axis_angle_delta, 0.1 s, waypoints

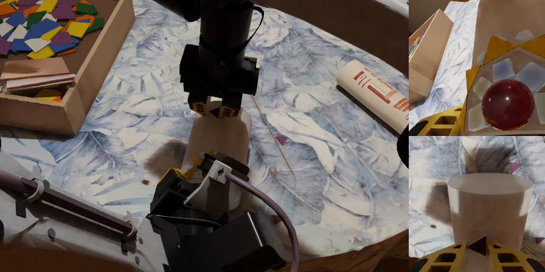R 317 41 130, 4 5 -100, -21 -98 -6, 14. L 232 89 72, 94 9 -33, -13 -80 -59, 14. Camera -52 70 546, 61 -2 -79, -3 -100 1

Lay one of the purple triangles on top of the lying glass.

right position: -0.2 0.1 -1.7; rotation: -0.71 0.70 0.00 3.5; gripper: 0.0
left position: 0.4 0.0 -0.6; rotation: 0.70 0.43 0.57 1.2; gripper: 0.0
